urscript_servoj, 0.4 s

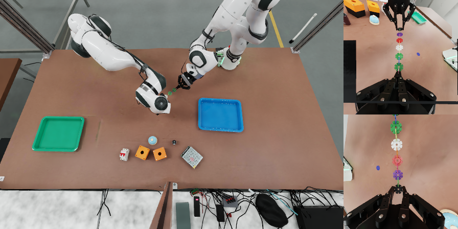R joints 21 45 27 -78 -18 95 -79, 462 -132 114, -29 -27 -92, 70 59 -39, 30. L joints -39 12 -20 -137 -134 168 116, 293 62 109, 16 -66 -74, -70 -60 38, 2. Camera 848 29 1043, -34 -1 -94, 0 100 -1
servoj([0.3730, 0.7815, 0.4650, -1.3631, -0.3090, 1.6613, -1.3800]) # right
rq_move(168) # right
servoj([-0.6893, 0.2009, -0.3471, -2.3896, -2.3332, 2.9347, 2.0254]) # left
rq_move(249) # left

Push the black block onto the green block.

servoj([0.3885, 0.7863, 0.4587, -1.3560, -0.3035, 1.6622, -1.3718]) # right
rq_move(254) # right
servoj([-0.6889, 0.2003, -0.3476, -2.3888, -2.3333, 2.9364, 2.0256]) # left
rq_move(255) # left
